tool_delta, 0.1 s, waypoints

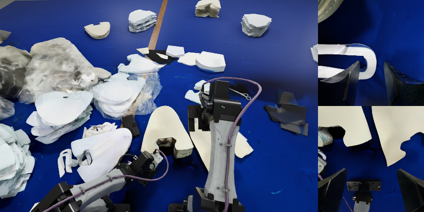R 177 560 322, 1 89 45, 100 0 0, 87. L -79 856 211, 33 89 31, 69 0 -72, 41. Camera 873, -1 78 62, 100 1 0

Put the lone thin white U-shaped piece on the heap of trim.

R500500500 L495500501500498500501
